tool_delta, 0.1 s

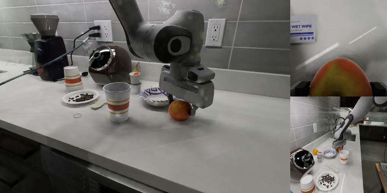R 120 255 490, 1 100 0, 57 0 -82, 78. Camera 296, 0 41 91, 100 0 0

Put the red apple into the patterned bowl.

R499500498500500500500
